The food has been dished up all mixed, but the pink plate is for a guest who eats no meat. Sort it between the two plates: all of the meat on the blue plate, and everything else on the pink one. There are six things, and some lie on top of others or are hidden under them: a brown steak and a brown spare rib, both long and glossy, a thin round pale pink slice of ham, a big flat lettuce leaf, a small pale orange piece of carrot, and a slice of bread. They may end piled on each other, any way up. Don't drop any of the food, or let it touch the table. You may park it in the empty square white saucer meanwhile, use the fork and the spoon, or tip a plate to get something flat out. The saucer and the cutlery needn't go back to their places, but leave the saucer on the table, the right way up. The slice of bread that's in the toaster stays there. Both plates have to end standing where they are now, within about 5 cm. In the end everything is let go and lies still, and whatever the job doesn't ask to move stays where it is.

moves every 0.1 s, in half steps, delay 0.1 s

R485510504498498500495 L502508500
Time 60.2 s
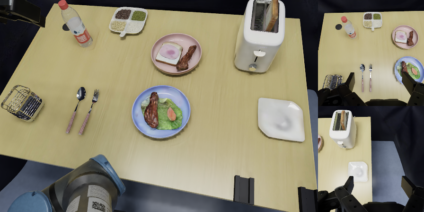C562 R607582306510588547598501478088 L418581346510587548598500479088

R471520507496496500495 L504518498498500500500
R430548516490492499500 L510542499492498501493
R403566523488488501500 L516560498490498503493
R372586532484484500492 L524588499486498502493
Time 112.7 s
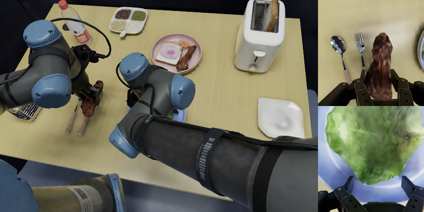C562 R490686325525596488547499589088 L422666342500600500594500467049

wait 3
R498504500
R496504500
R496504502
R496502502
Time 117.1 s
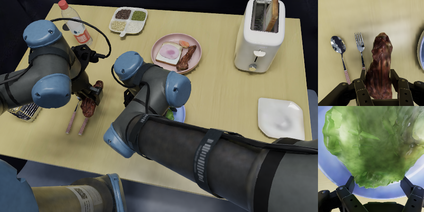C562 R490683326528595489537499593085 L422666342500600500594500467049

R500496502
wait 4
R498486502
R498474502
R514462502 L519502496
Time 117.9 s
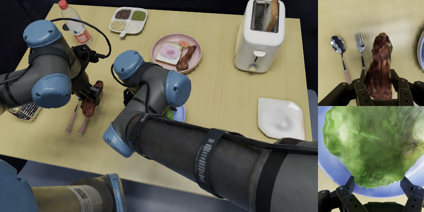C562 R489682326528595490537499593085 L422666342500600500594500467049

R532460500 L535502494
R564462499 L568506490
R583468497 L588506488
R609480496 L605508484
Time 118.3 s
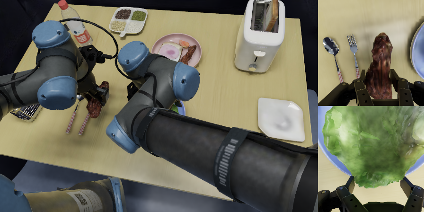C562 R496675326528595490537499593085 L430666341500600500594500467049

R617488495 L605508484
R631496495 L604508486
R633500495 L604508486
R635502495 L596514487
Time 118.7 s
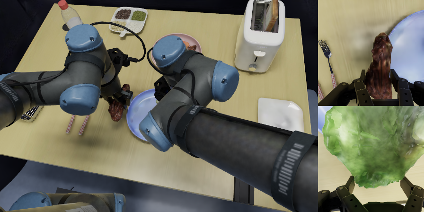C562 R518673326528595490537499593085 L448668338500600500594500467049

R635502495 L590522488
R635502495 L574536488
R637502495 L566544489
R635502495 L541552493
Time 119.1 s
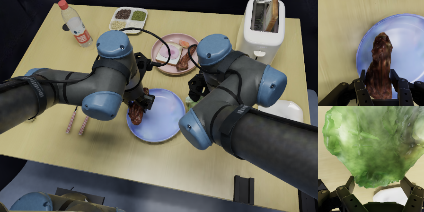C562 R542673325528595490537499593085 L464673336500600500594500467049

R636502493 L527554493
R636502493 L510546497
R636502493 L506538499
R625508496 L502524500
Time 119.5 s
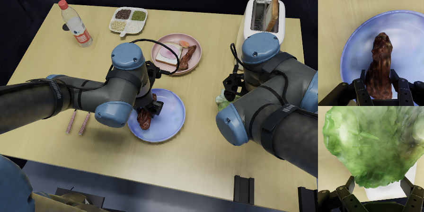C562 R567673324528595490537499593085 L468681335500600500594500467049

R615514495 L500518498
R595520497 L500506498
R583524495
R555522496
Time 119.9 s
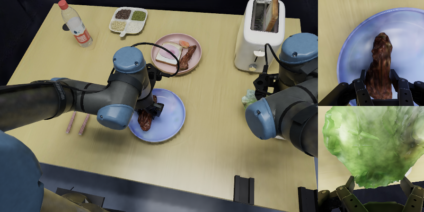C562 R587675323528595490537499593085 L468684335500600500594500467049

R539518496
R516508498
R508504499
R500502498
